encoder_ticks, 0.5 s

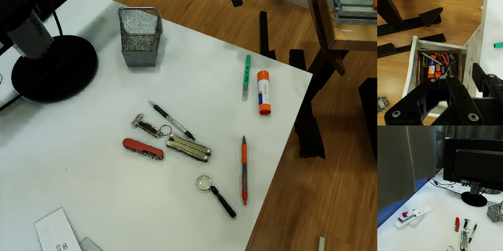R joints 34 21 -7 -135 27 131 19, 238 -324 101, 11 47 -88, 97 -23 0, 27. Camera 811 -398 544, -46 -4 -89, -8 100 0
2438,2282,1973,509,2352,3542,2261,27

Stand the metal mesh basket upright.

2334,2326,1948,573,2517,3465,2305,28
